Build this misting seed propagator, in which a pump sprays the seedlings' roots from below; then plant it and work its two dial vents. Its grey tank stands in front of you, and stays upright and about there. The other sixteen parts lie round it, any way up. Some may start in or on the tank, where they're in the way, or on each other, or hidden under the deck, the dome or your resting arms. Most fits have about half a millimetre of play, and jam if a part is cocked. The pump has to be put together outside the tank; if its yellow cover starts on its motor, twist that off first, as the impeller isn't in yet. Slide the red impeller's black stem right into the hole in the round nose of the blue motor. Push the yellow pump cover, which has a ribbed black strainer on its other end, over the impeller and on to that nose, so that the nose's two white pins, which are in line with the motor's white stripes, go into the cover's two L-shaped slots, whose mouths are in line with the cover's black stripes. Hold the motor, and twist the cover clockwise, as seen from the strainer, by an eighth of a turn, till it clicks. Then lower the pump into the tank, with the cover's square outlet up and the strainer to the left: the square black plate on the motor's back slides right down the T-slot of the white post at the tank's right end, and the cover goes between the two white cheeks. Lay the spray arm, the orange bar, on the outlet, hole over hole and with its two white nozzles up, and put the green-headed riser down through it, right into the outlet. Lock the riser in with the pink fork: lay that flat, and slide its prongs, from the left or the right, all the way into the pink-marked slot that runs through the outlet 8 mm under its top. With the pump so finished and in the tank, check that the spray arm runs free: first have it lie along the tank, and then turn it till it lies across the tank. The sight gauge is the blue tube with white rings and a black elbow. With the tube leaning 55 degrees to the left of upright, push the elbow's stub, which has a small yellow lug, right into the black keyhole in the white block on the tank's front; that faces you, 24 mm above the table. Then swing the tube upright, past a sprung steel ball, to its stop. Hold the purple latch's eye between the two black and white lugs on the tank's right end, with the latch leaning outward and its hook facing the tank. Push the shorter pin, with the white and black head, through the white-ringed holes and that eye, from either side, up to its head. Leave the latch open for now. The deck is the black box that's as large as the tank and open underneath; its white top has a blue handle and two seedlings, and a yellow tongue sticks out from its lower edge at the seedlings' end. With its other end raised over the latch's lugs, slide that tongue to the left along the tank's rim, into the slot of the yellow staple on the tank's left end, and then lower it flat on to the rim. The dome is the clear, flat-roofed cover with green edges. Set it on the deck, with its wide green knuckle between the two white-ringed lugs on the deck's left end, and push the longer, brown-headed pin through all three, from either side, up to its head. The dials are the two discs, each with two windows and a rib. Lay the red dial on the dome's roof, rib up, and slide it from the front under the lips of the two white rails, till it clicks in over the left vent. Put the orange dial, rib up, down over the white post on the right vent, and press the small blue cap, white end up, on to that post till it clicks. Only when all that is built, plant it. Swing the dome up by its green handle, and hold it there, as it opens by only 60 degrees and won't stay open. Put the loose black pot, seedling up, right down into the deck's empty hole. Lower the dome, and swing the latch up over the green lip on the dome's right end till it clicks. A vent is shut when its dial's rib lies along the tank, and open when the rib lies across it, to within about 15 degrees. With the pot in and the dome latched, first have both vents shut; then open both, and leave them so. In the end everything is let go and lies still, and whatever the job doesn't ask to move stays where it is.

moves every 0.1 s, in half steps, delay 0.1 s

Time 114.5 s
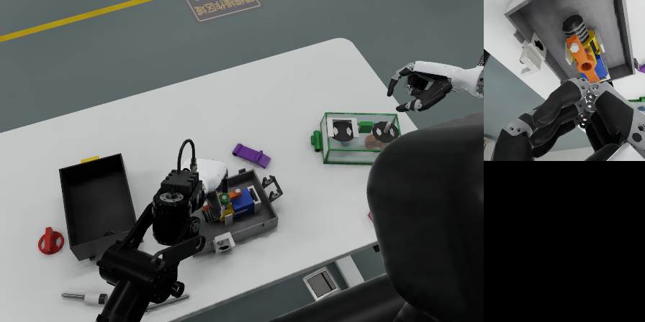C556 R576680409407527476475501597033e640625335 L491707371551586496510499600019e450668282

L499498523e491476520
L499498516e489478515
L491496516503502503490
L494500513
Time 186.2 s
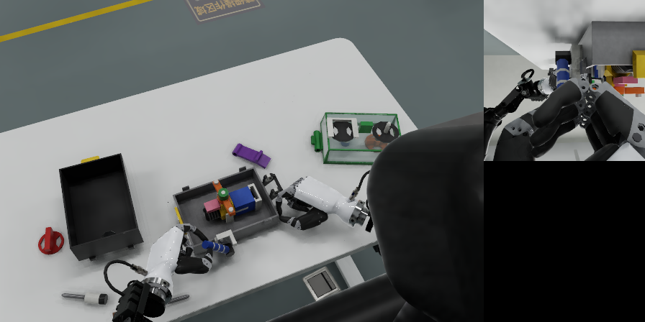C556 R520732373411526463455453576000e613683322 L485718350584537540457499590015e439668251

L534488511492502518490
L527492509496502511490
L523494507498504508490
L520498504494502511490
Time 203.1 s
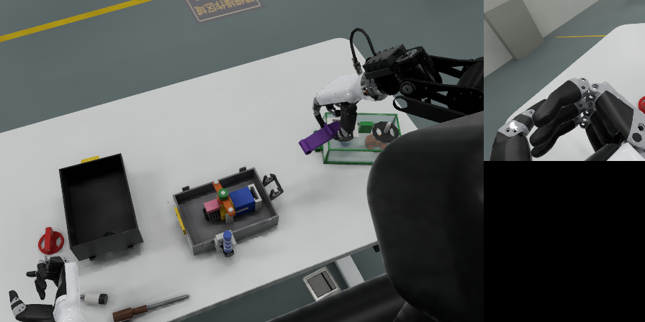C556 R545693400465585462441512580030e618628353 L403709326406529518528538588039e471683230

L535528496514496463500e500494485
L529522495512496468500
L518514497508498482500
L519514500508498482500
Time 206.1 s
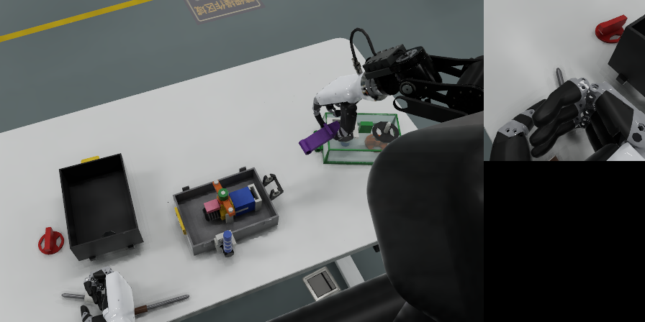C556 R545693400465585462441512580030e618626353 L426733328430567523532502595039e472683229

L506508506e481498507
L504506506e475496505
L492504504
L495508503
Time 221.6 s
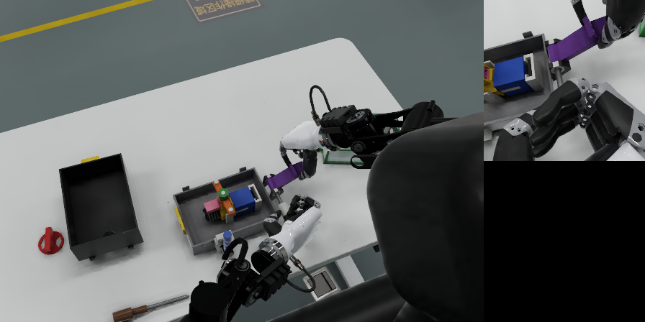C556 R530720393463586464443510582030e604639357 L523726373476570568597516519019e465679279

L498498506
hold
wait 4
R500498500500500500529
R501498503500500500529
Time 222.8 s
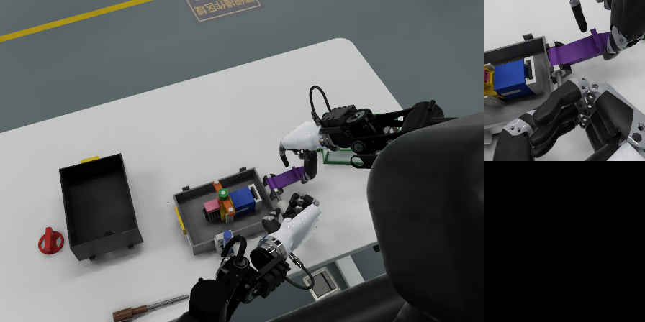C556 R530718393464585462443512581050e605638357 L523726373476570568597516519019e465678279

R496434505
R496476505
hold
hold
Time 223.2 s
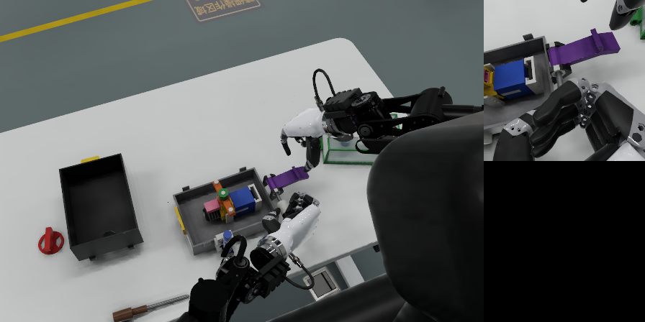C556 R530709394463586463443511582050e606634357 L523726373476570568597516519019e465678279

hold
L498500506
L497500510
L496500511
L497500510
L497500510
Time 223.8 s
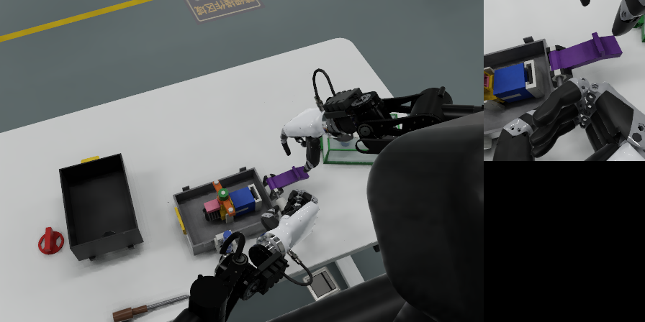C556 R530709394463585463443511582050e606634357 L522726375476569568597516519019e466678281

L497500510
L497500510
L497500510
L496500511502502501490
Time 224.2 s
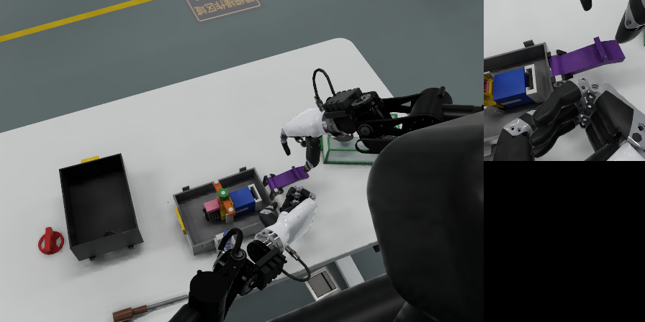C556 R530709394463585463443511582050e606634357 L521726377476569568597516519019e466677282

L496500511
L497500510
L499500510
L500500506
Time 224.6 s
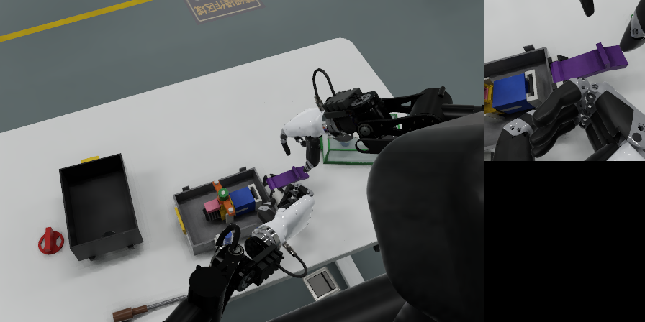C556 R530709394463585463443510582050e606634357 L520726379476569568597516518019e467677283

L500500500
L500500500
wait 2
L500498500500500500529
L500498500500500500529
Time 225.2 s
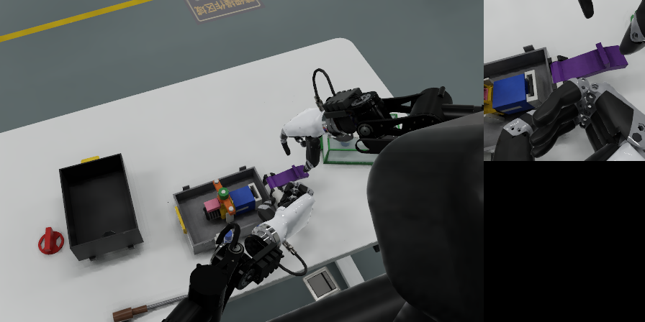C556 R530709394463585463443510582050e606634357 L521726380476569569597516518021e467677284

L500498500500500500520
L496502499500500500506
L496462499
L496422499
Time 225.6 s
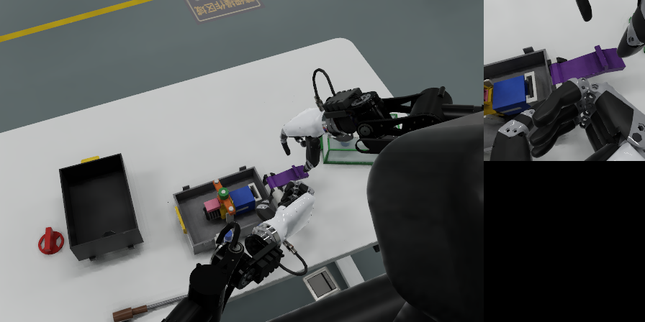C556 R530709394463585463443510582050e606634357 L521723380476569568597515518039e466676284

L497440501
L498482499
L499502497
hold
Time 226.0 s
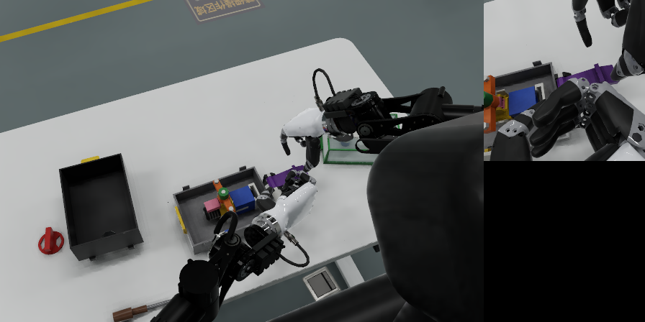C556 R530709394463585463443510582050e607634357 L521715380477568569597515518039e463675283

hold
hold
R523486507497506510500 L470496507505496510500
R544472514494510519500 L443490515508492520500
R558470521494514519500 L431486518512490523500
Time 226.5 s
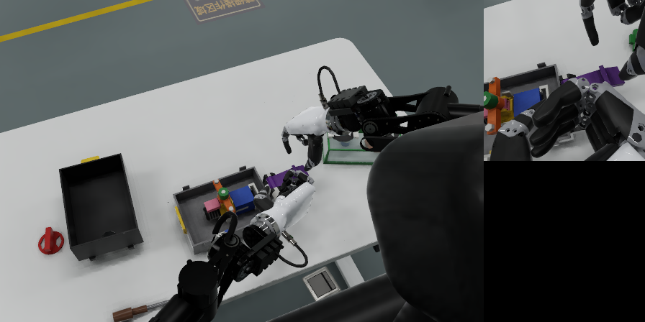C556 R533706395456582463445508583050e611633355 L515714381470565570595521521039e461674283

R557470518493514521500 L434482516512492523500
R558468517493512523500 L432480516512492523500
R558470517493512521500 L434478516512492523500
R558470517493514521500 L435478513512492523500
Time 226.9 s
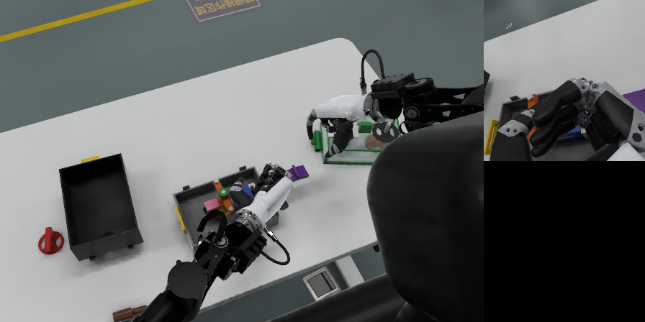C556 R544700399441572463451504587050e624630350 L502711384456553573590534529039e456672282

R558470517493514523500 L433474512513492525500
R557472518493512521500 L434476510512492523500
R558472521494514519500 L436472511512492523500
R558468521493514521500 L434470508511492525500
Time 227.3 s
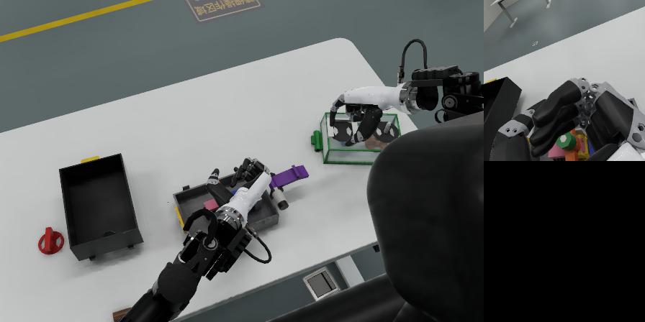C556 R553693402427559465458502591050e632628343 L489706386445539574581545537039e451669281

R557472518493514521500 L439470508511494525500
R559472519493514521500 L437468505511494525500
R561470520493514523500 L436464504511492525500
R559472519494514519500 L440466504512494523500
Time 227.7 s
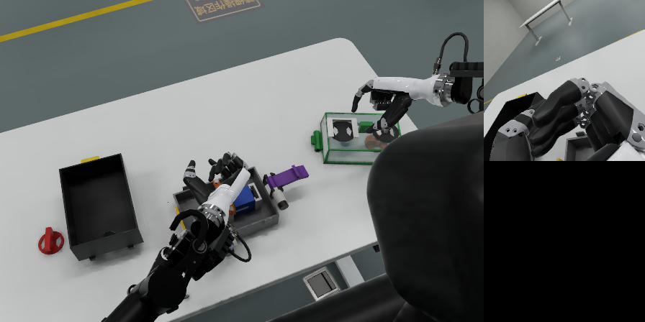C556 R564686405415543470466500594050e638626338 L477700387436522573570555545039e447666280

R565468519493514523500 L434460502512494527500
R575460522490516530500 L424450501514492534500
R555478518493512517500 L425448499514492534500
R523498505497506501500 L432454497513492531500e482490484
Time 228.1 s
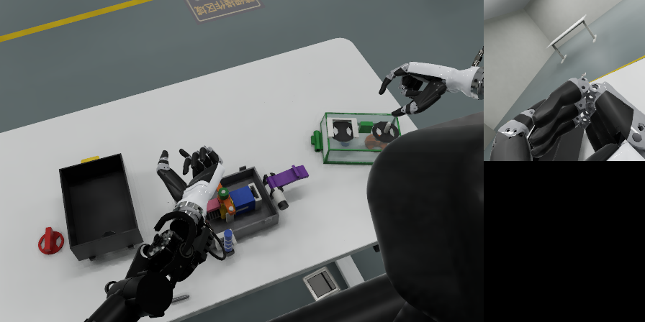C556 R576679410407527477476500597050e640626335 L463691387430501571555564553039e442662278

R501502496 L450466499510494522500e490496486
L454474493508494521500
L448464492511494531500
L458470493509496524500
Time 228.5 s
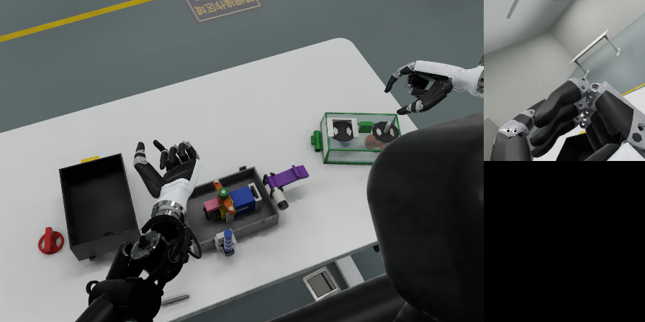C556 R576679409407527477476500597050e641625334 L454685386428485568542568560039e439660276

L458466493507496523500
L453456489511496531500
L463466492508496521500
L465468491507496523500
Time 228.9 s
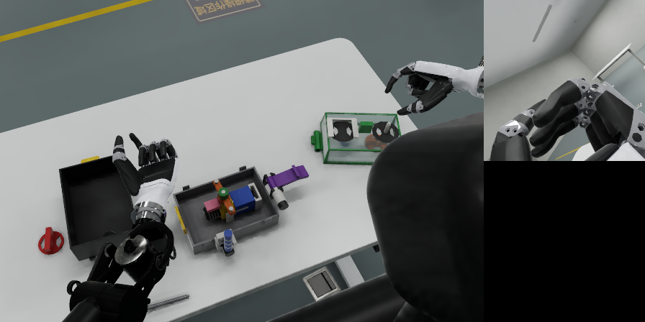C556 R576679409407528477476500597050e641625334 L445677384431466564526571566039e435656274

L462454488510496533500
L452446485511496537500
L457446484511496537500e484486478
L462448481511496539500e486488479
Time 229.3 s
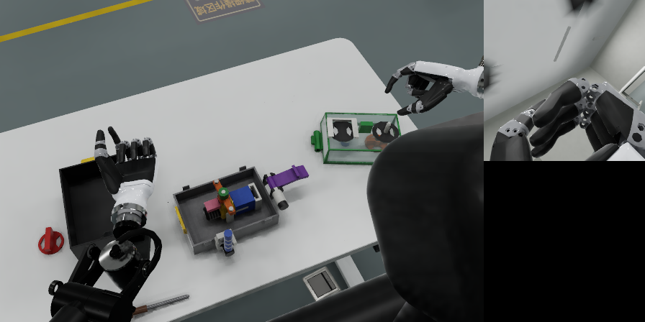C556 R576679409407528477476500597050e641625334 L437667382441444559507569572039e432653271

L467460479509496538500
L471458478507498538500
L473452479509498538500
L480452479509498538500
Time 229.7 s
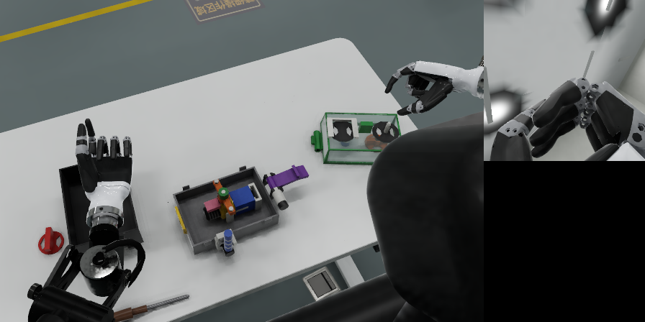C556 R576679409407528477476500597050e641625334 L432658378459427555487564576039e430649267

L483458480507500538500
L488460479506500540500
L490460480506500540500e492490474
L493466481504500539500e492492472
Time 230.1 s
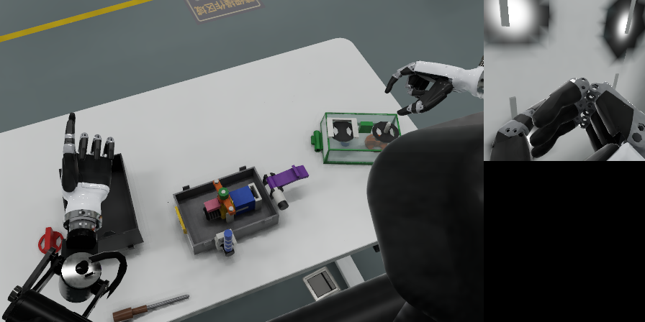C556 R576679409407528477476500597050e641625334 L431649374482415550471553579039e427644264

L495484477500500538500
L497484478500502538500
L498478480500502538500
L500480481500502540500
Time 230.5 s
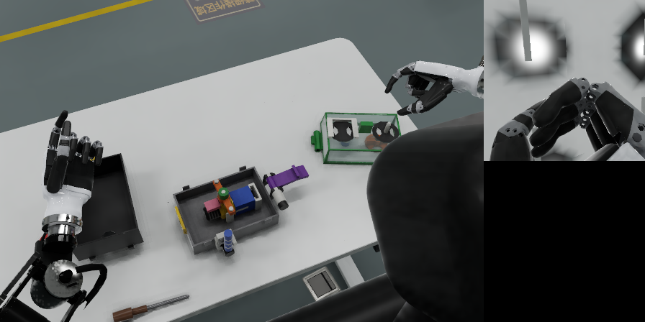C556 R576679409407528477476500597050e641625334 L431646369506414550459544580039e425642259

L504484480500502540500e496488473
L504490480498504539500e496494473
L504506480494504538500
L502508482494502538500
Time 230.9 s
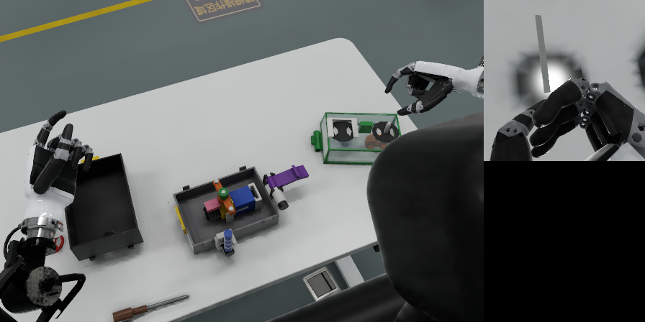C556 R576679409407528477476500597050e641625334 L433644366530419550451532581039e424639255

L502504482496502539500
L502506482496504539500
L500510481493504540500
L497516482492504539500
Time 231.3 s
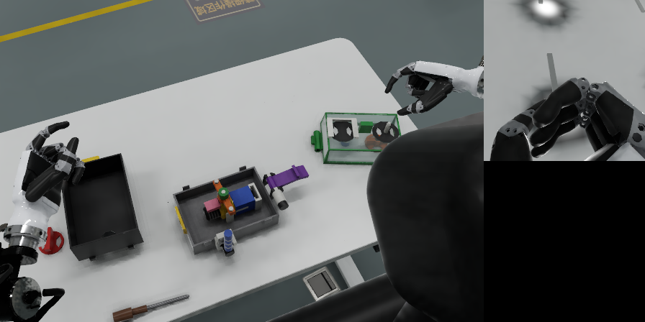C556 R576679409407528477476500597051e641625334 L435647362555435552446520582039e423634252

L495522482492504539500e499492479
L493528483491504535500e500496479
L489540482489502528500
L492530485491500522500
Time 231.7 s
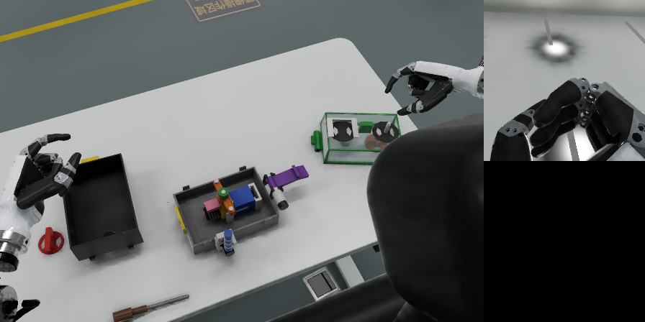C556 R576679409407528477476500597051e641625334 L434651359570452553445512583039e423632249

L493520489494500517500
L496516492495502515500
L494514494496502511500
L495508496497500510500
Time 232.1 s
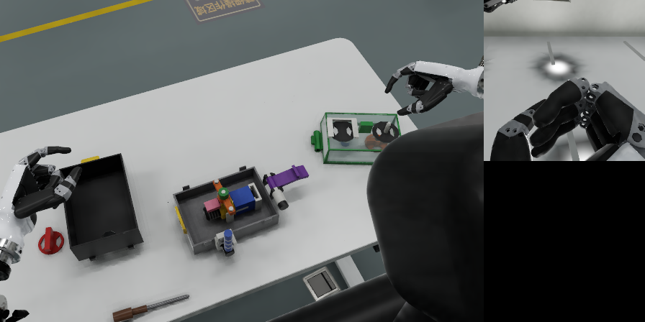C556 R576679409407528477476500597051e641625334 L433656356576464554445508583039e423630247

L495508496497500510500
L497508495498502508500
L497510495498500508500
L497508497498500508500
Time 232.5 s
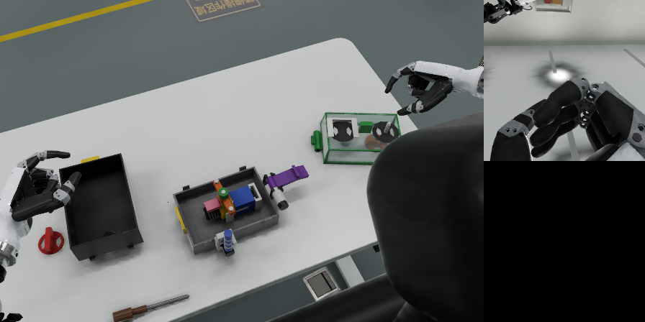C556 R576679409407528477476500597051e641625334 L433658356578469555445507583039e423629247

L499504497
Le502508494
Le502508494
L501510498
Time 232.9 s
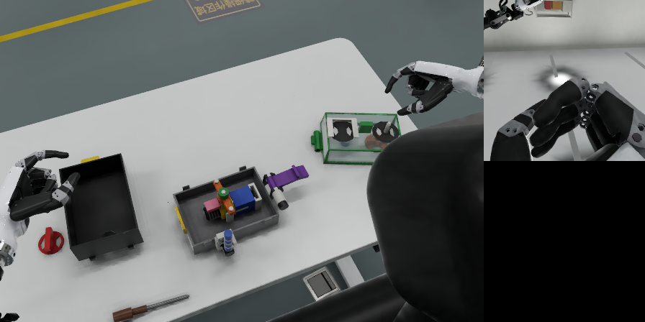C556 R576679409407528477476500597051e641625334 L432657355579471554445506583039e423630246

L501508498
L500502500
hold
hold
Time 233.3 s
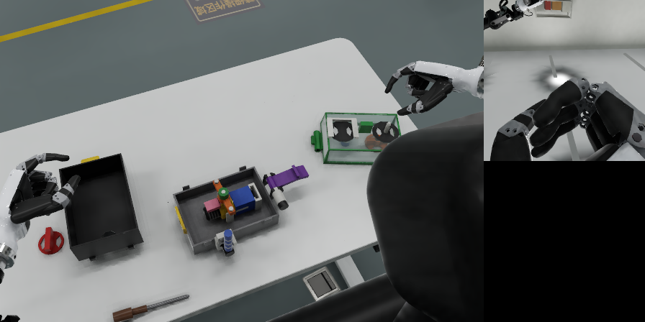C556 R576679409407528477476500597051e641625334 L432658355579471555445506583039e423630246

hold
L493522489493502517500
L485542481486504531500
L473548474485502535500
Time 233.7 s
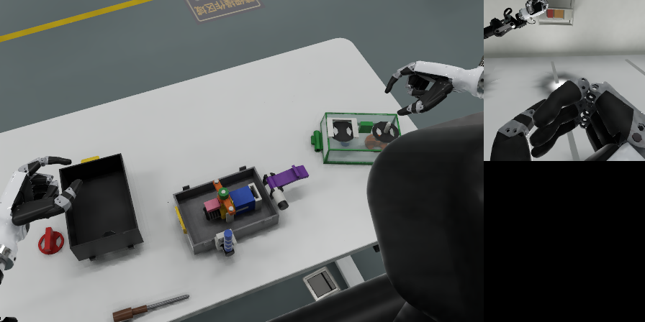C556 R576679409407528477476500597051e641625334 L432663353582483554446505584039e423629245

L469544473485502535500
L469544473485500533500
L469534478488500530500
L475528479489500522500
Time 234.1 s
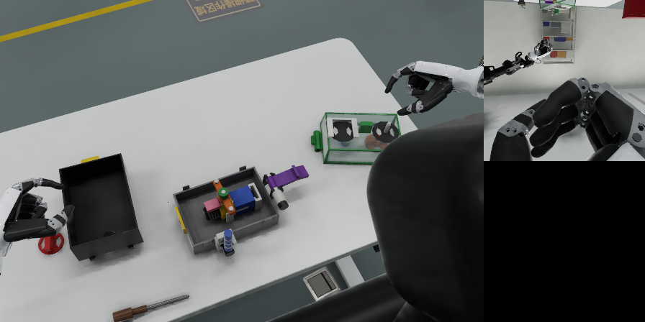C556 R576679409407528477476500597051e641625334 L427673348584508553447501585039e423626244

L478520484491500516500
L481516488493500515500
L484512491494500511500
L486508491495500509500
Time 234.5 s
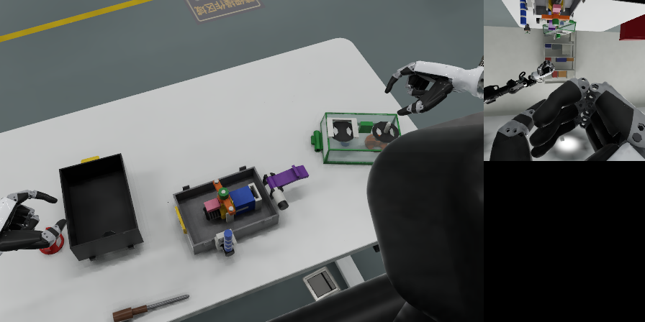C556 R576679409407528477476500597051e641625334 L423677345583519552447501585039e423625243

L488506492498500508500
L489506494498500508500
L491506495498500506500
L491506495496498505500
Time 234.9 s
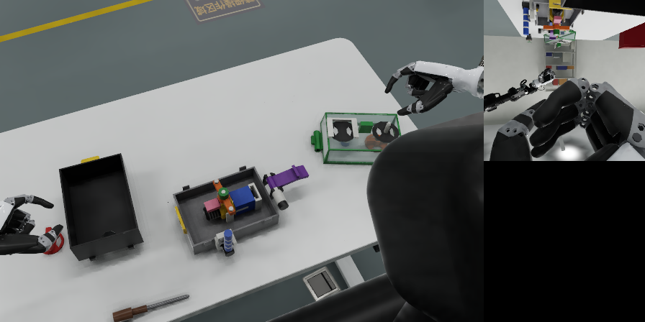C556 R576679409407528477476500597051e641625334 L422679344583524551447501585039e424624243

L492504493496498505500
L494502494498500506500
L496500499
hold
